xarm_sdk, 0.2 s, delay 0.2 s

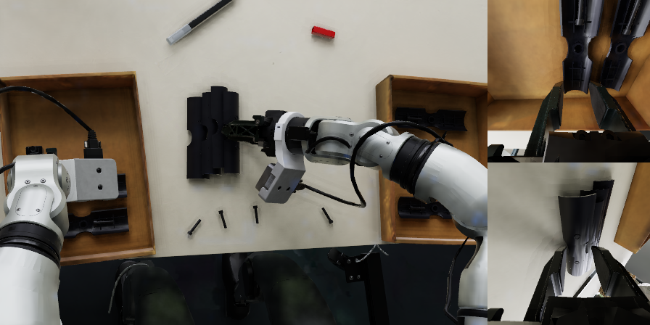R 315 51 22, 18 61 -77, 1 79 62, 32. L 231 307 28, 0 2 -100, -100 -8 0, 32. Camera 161 223 847, 13 -21 -97, -2 -98 21
right.set_servo_cartesian([314.6, 51.0, 21.8, 141.5, 7.8, 173.4])
right.set_gripper_position(336)
left.set_servo_cartesian([230.8, 307.2, 27.8, -179.8, 1.2, -85.3])
left.set_gripper_position(331)

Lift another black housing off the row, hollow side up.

right.set_servo_cartesian([311.8, 49.3, 15.9, 142.1, 7.5, 173.5])
right.set_gripper_position(141)
left.set_servo_cartesian([231.5, 308.4, 22.3, -179.1, 1.3, -84.7])
left.set_gripper_position(487)
